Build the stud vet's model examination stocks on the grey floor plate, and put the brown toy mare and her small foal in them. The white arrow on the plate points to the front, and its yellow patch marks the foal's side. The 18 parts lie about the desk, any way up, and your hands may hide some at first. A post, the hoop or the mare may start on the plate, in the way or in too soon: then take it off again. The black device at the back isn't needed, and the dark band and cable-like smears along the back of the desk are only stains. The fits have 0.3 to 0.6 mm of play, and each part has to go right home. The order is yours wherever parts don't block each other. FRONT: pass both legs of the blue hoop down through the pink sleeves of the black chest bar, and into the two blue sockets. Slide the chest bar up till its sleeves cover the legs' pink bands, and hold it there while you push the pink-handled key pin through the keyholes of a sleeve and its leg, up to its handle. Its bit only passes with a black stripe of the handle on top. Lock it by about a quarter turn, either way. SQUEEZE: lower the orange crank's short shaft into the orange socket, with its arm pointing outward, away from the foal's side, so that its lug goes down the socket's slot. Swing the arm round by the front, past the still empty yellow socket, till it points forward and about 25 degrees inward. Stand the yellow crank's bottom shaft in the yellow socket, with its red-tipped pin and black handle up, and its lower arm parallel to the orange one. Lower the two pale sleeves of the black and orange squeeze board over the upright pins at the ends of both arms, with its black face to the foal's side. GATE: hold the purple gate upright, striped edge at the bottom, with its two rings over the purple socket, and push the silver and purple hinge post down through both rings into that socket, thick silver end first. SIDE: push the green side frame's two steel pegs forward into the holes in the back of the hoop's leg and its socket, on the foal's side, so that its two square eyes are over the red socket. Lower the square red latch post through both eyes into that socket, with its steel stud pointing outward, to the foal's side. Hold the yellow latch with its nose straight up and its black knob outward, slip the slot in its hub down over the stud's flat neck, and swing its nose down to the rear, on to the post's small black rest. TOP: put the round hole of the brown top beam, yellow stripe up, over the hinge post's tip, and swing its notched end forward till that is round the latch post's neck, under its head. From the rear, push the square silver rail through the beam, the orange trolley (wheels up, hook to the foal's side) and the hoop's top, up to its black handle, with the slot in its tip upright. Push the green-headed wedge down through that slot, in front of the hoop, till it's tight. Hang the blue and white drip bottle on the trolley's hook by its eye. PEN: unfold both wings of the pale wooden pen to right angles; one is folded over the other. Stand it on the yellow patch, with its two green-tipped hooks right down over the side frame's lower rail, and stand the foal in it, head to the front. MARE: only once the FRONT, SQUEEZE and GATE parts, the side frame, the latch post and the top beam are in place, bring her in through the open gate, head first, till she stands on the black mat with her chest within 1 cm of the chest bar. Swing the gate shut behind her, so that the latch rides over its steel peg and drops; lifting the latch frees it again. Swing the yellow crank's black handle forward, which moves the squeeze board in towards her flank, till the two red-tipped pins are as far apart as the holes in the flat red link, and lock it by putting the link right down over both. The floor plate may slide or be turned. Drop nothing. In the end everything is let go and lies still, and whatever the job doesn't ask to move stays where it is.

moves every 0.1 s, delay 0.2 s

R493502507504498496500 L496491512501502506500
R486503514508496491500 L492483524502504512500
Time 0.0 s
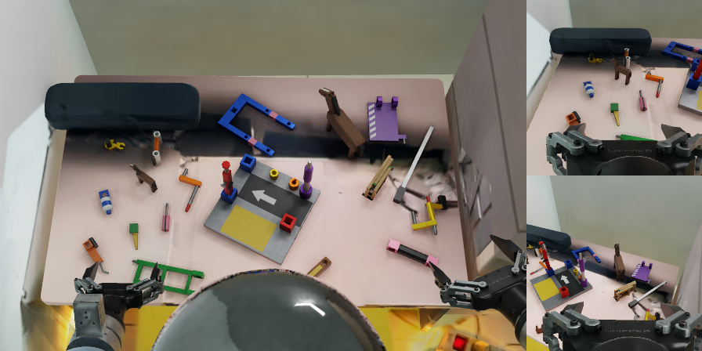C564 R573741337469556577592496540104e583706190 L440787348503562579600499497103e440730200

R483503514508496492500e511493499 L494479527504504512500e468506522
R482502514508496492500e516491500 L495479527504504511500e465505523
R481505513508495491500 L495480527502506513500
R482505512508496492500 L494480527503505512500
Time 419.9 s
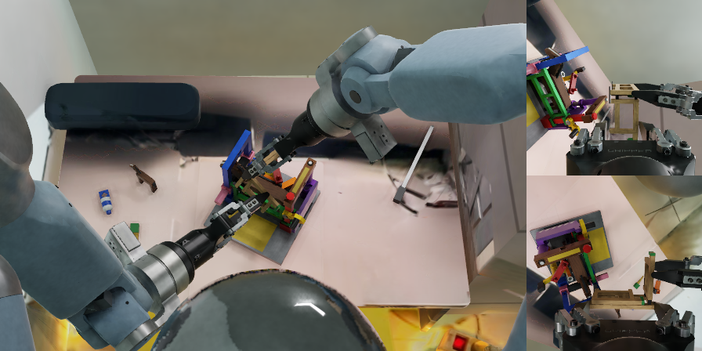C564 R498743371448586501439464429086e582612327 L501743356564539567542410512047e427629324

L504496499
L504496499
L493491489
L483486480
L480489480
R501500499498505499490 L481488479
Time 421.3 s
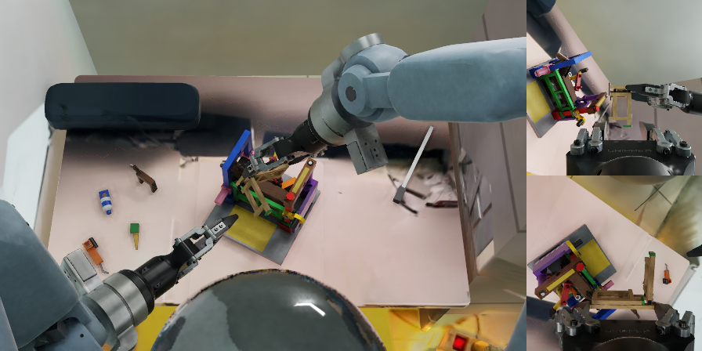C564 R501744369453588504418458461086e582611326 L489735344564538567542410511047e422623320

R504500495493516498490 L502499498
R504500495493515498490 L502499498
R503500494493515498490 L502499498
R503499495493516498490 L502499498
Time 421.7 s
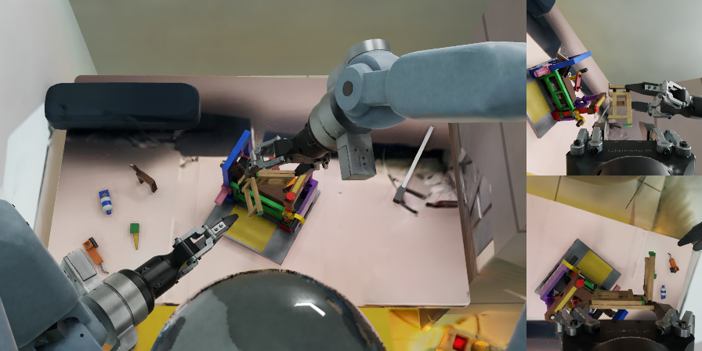C564 R503745366457590505410458486086e581609325 L489735344564538567542410511047e422623319

R502499494493516498490 L502499499
R503499494493516498490
R502499494493516498490
R501499495493516498490
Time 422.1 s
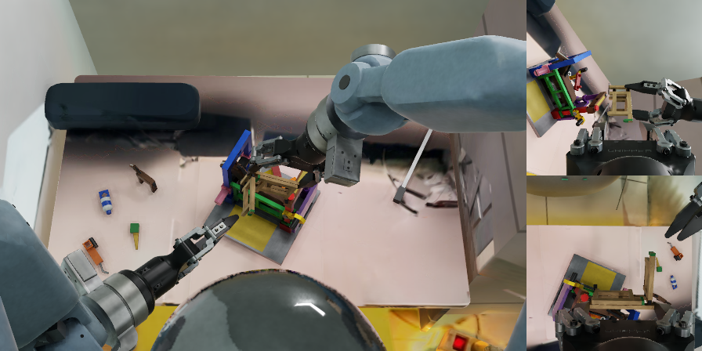C564 R504745364461592505409460513086e580607324 L489735344564538566541410511047e422623320

R500498494493515498490
R499497494493515498490
R498497494493516499490
R498497494493516499490
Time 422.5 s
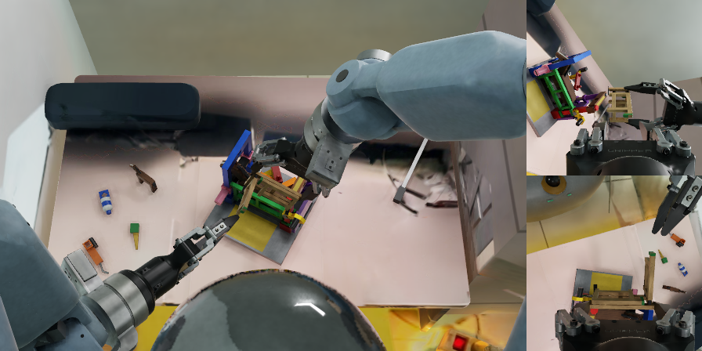C564 R505745361465594504414467539086e579606324 L490735344565538566541410511047e422623320

R498497494493514498490 L508504505
R497497496494511499490 L514507509
R497497498496509499490 L515508510
R498497501498505500490 L508505506
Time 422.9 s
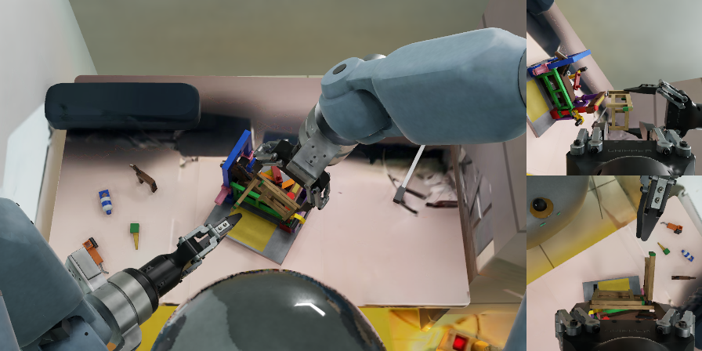C564 R505745358468595501425474561086e578605324 L493737346565538566541410512047e423624321

R497497500499504500490 L507504505
R498497500498506500490 L507505505
R498497498498505500490 L508505505
R498498499498504500490 L506505505
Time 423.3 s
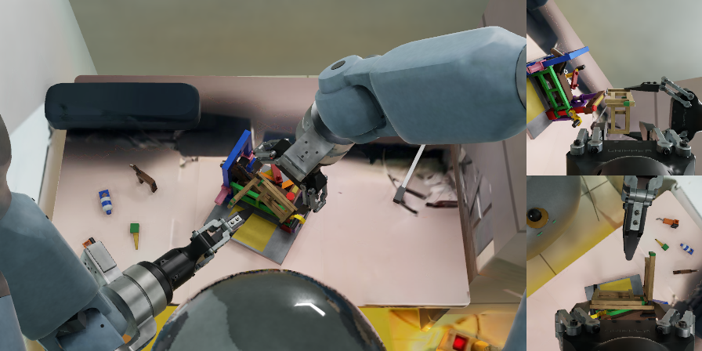C564 R505745358469595500430477568086e577605324 L496738348565538566541410511047e425626322

R498498499498503500490 L505504504
R498498500499503500490 L504503504
R498498500499503500490 L504503503
R497498499499503500490 L504504503
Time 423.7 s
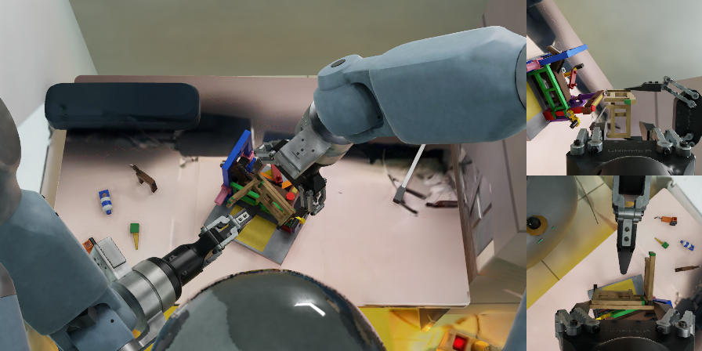C564 R505744358470595500433479571086e577605324 L498739350565538566541410511047e426627323

R498498500 L503503502
R498498500 L501502502
R498498500
R498498500
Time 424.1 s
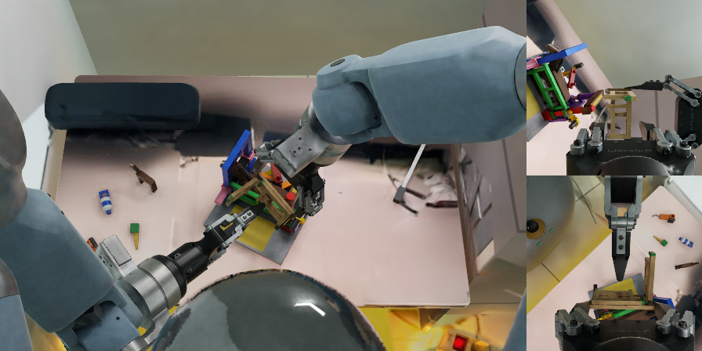C564 R504744357470595500435480573086e577605324 L499740350565538566541410511047e427628323

R498498500
hold
hold
hold
hold
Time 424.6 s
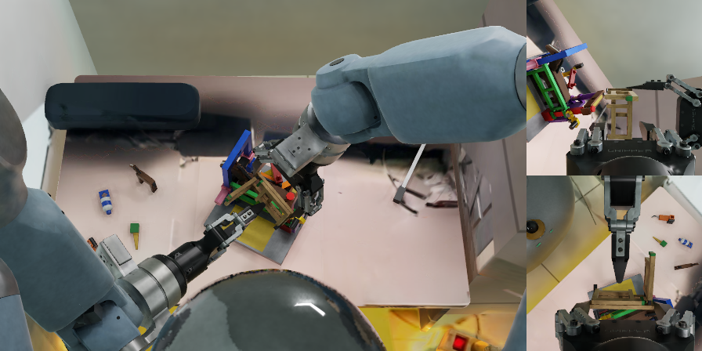C564 R504744357470595500435479573086e577605324 L499740351565538566541410511047e427628323

L504503504
L508504507
L508504507
L505502504
L504502504
L504502504
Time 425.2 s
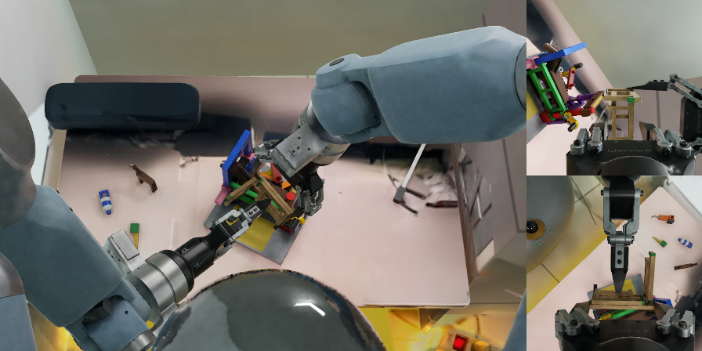C564 R504744357470595500435479573086e577605324 L502742353565538566541410511047e429630324

L505503505
L505503505
L505502505e496505501
L503502503e494505500
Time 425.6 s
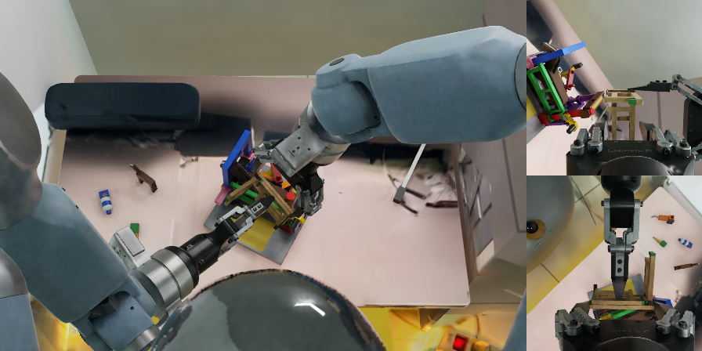C564 R504744357470595500435479573086e577605324 L503743355565538566541410511047e429631325

L501500502
hold
L500499500501499500460
L500499500501499500460
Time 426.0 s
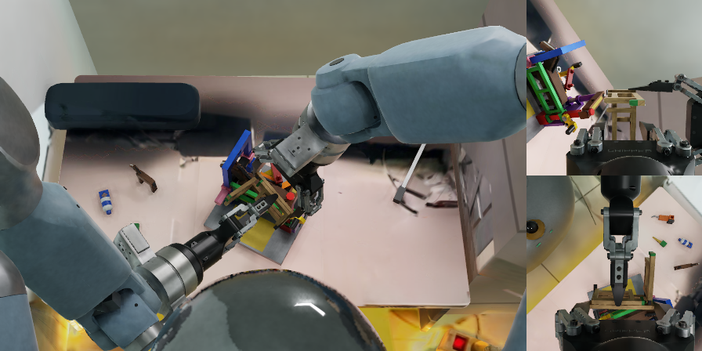C564 R504744357470595500435479573086e577605324 L504744356564538567542410511042e428632325

L500500499500500500463
L499500499499500500467
L499500499499500500467
L499500499500500500467
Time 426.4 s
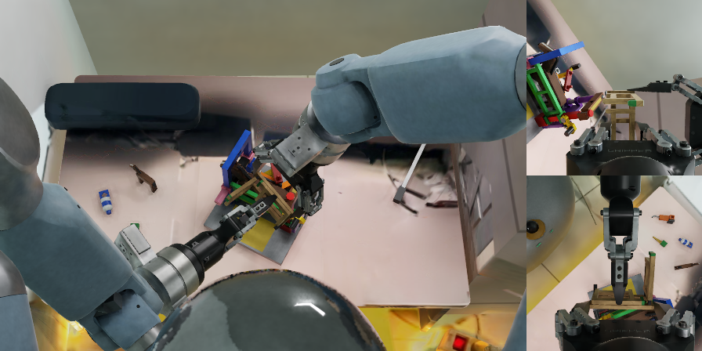C564 R504744357470595500435480573086e577605324 L504743356564538567541410511033e428632325

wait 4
R502501501496507499490
R504502502493514498490
R505503503492516498490
R506504503493516498490
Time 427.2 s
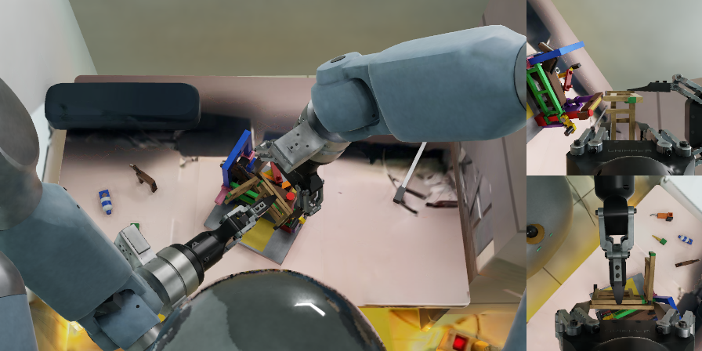C564 R505744357471596498443484580086e577605324 L504743356564537567541410511033e428632325

R506503502493516498490
R506503502492516498490
R506503502492516499490
R507503502492517499490
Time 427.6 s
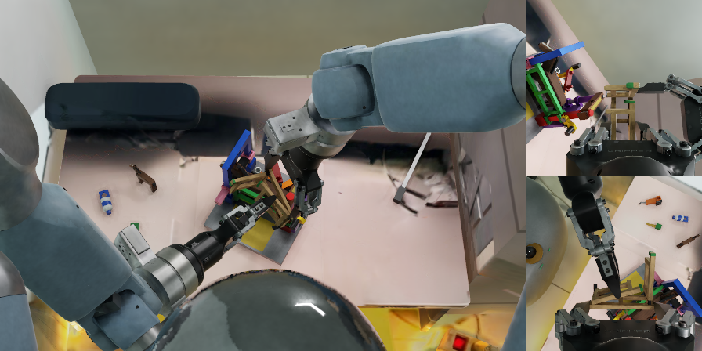C564 R507745358473596493466497594086e578608326 L504743356564537567541410511033e428632325

R507503501492517498490
R507503501493516498490
R507503500493516498490
R507503500492517499490
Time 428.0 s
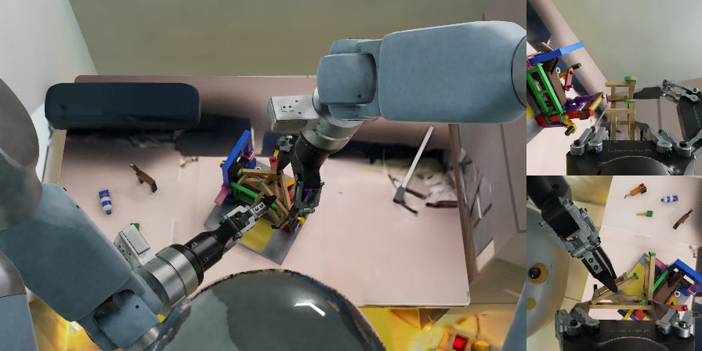C564 R509746358474596490487507599086e579610327 L504743356564537567541410511033e428632325

R506503500492517499490
R506503500493516498490
R506502499493516498490
R506502498493516498490e493496500
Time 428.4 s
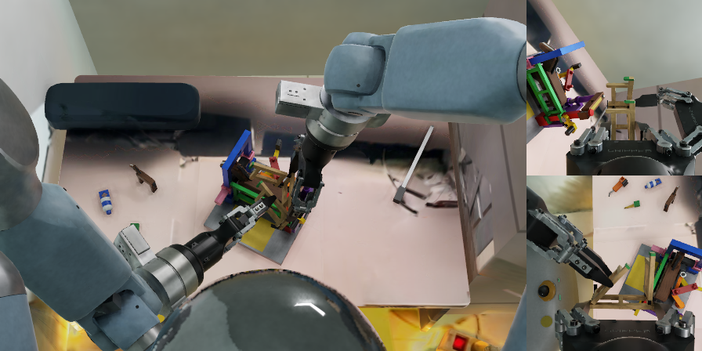C564 R511747357474595485511518598086e580611327 L504743356564538567541410511033e428632325

R506502498492517499490e488492500
R507502498493516498490
R506502497493516498490
R506502497492516498490e487493500
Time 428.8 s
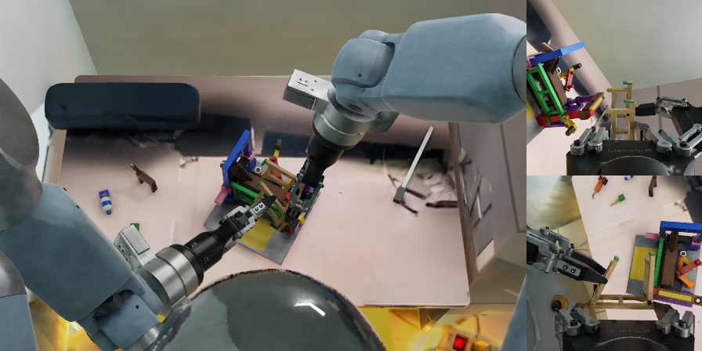C564 R513748356472594481535528589086e577610327 L504743356564538567542410511033e428632325

R506502496492516498490e481490500
R506501497493516498490
R505500498496509499490
R504501498496509499490e487493500
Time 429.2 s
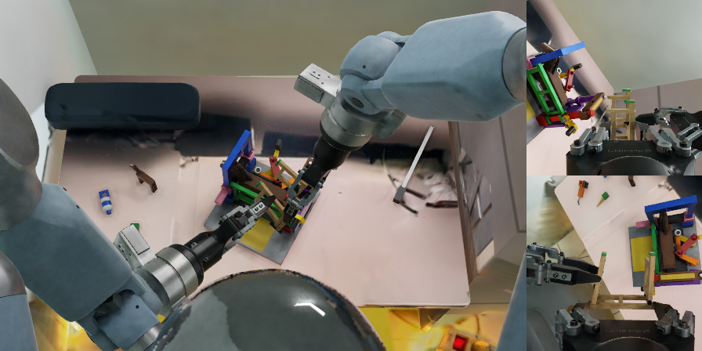C564 R514749354470593478557536574086e573608327 L504743356564538567542410511033e428632325

R505501496493515498490e483492500
R504500498496509498490
R503500500
R503501501
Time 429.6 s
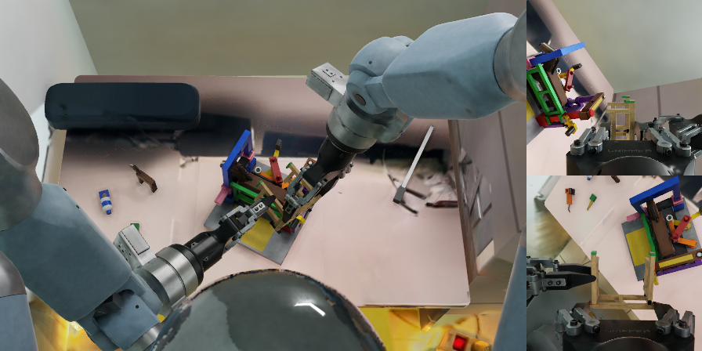C564 R515749353468592476567540563086e570607327 L504743356564538567541410511033e428632325

R503501501
R502501501
R502501501
R503501501
R503501501
R502501501
R502501501
R503501501
R503501501
R502501501
R502501501
R502501501
R502501501
R502501501
R502501501
R502500501
R502500501
R502500501
R502500501
R502500501
R502500501
L500500500500500500515
L500500500500500500515
L500500500500500500513
R498499498 L500500500500500500505
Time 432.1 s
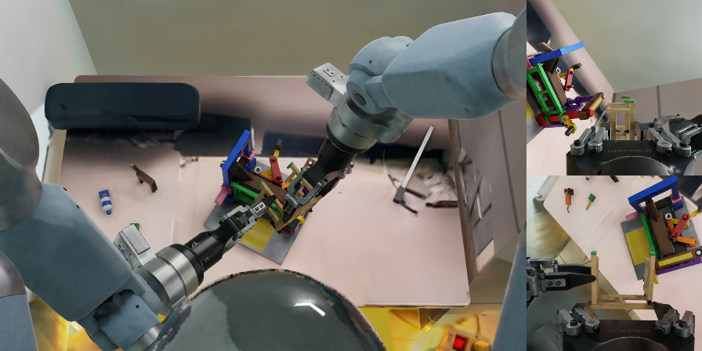C564 R516749354469592477567538563086e570606327 L504743356564538567542410511042e428632325

R498500498
R498500498
R498500498
R498500498 L489496491499499500500
R498500498 L478491483
R498500498 L469500490495492502500
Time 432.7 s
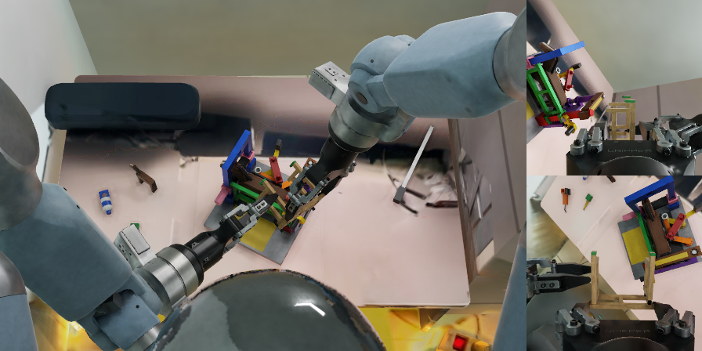C564 R516749354469592477567538563086e569606327 L502742353564538567541410511047e426631324

R498500498e489497500 L466511501491486504500
Re488496500 L468513504489485505500e488491493
L469512506490484504500
R493508498504506495490 L470512507490484504500
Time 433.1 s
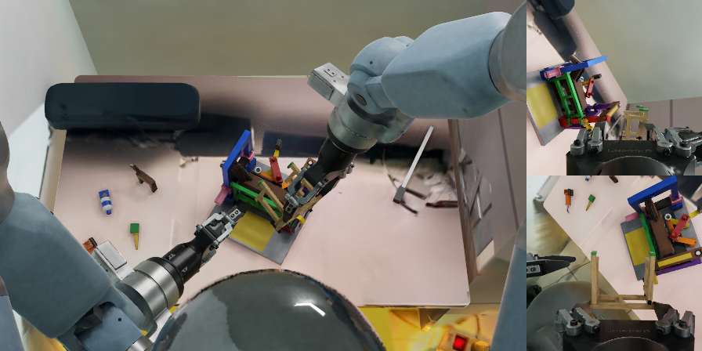C564 R515749353468592476566539564086e567605327 L490746352551548571543414528047e421628321

R483516494509510491490 L470514506490485504500
R478519485509510489490 L471511507490485504500
R479520484509510489490e480501503 L470513507490484504500e502489496
R479520486509510489490e484508507 L472511508491484503500e505489497
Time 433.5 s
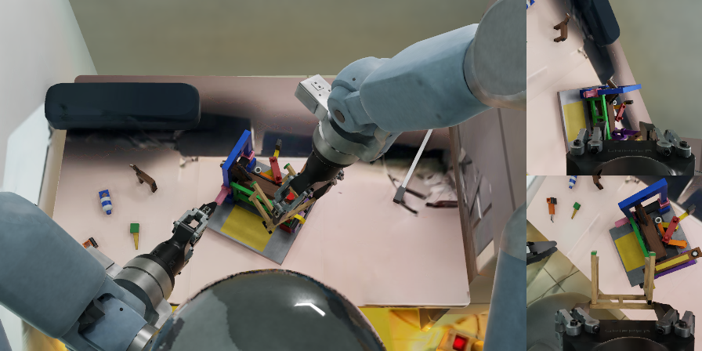C564 R510755353476597491578525557086e560604327 L476753354530563572539423551047e418625319

R476520484509510490490 L471513508491485504500
R477521484509510489490 L470512510491485504500
R477522483508512490490e547582536 L470512511491484504500
R475525481505516493490e536595533 L470511511491484505500e508490499
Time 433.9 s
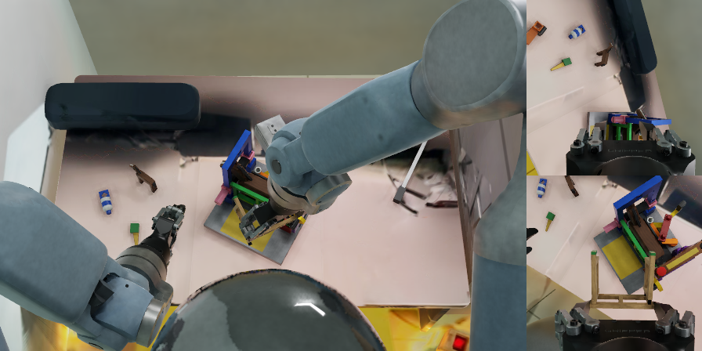C564 R503763349493599510588502547086e556614331 L463759355510575566528434570047e419621318

R474527476503517495490e508587524 L470512511491484504500e512490500
R481527478499518499490 L483505510496492502500
R488526482496518502490 L495499508
R494523493494518502490e517555500 L498500502
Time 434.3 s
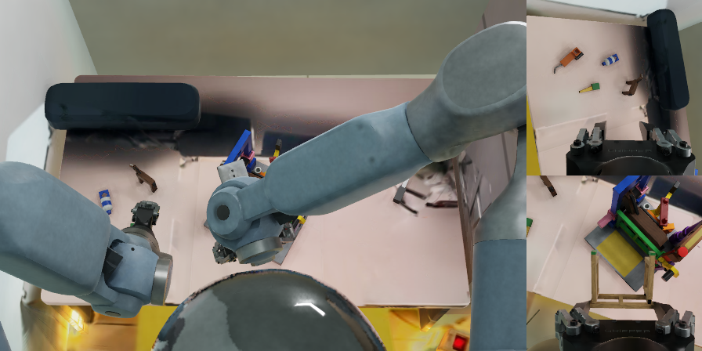C564 R495774341504599516598493521086e566646341 L452764358495582557517445582047e420619317

R495521499493518503490e522555495 L498500501
R493518508493519504490 L498500501
R493516512493518504490
R494515518493518504490e515548487
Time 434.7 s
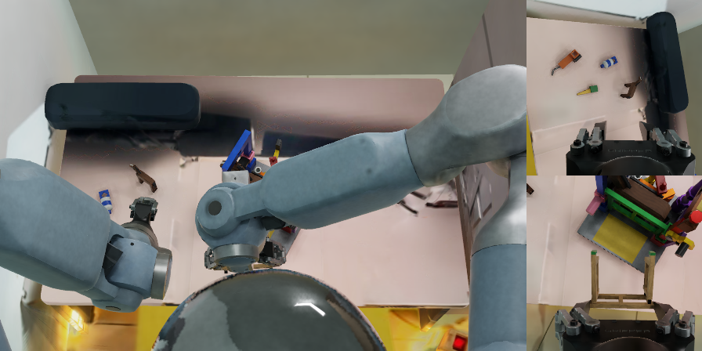C564 R493781340503600506600497499086e571665341 L452764358495582557517445582047e421619317

R494515519492519504490e513549485 Le505498501
R494514518492518504490 Le505498501
R495511516493514503490 L499499502
R497509514495511502490e500527490
